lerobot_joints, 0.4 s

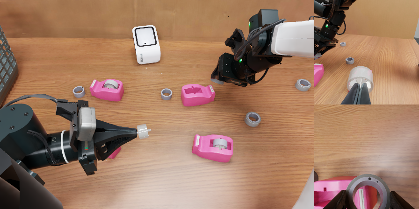R joints -2 113 78 -31 -22 4, 460 -207 75, 43 35 -83, 5 -93 -36, 41. L joints -21 72 6 62 54 1, 198 25 180, 25 -97 -1, -97 -25 2, 3. Camera -22 -31 545, 63 1 -78, 2 -100 0
{"right_j1.pos": -2.1, "right_j2.pos": 112.9, "right_j3.pos": 78.0, "right_j4.pos": -30.7, "right_j5.pos": -21.6, "right_j6.pos": 4.3, "right_grip.pos": 40, "left_j1.pos": -20.6, "left_j2.pos": 71.7, "left_j3.pos": 6.5, "left_j4.pos": 61.9, "left_j5.pos": 54.3, "left_j6.pos": 1.5, "left_grip.pos": 3}

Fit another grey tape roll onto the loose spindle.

{"right_j1.pos": -1.8, "right_j2.pos": 109.2, "right_j3.pos": 87.2, "right_j4.pos": -58.0, "right_j5.pos": -20.4, "right_j6.pos": 37.1, "right_grip.pos": 35, "left_j1.pos": -21.4, "left_j2.pos": 73.4, "left_j3.pos": 7.0, "left_j4.pos": 63.4, "left_j5.pos": 53.4, "left_j6.pos": 1.5, "left_grip.pos": 0}
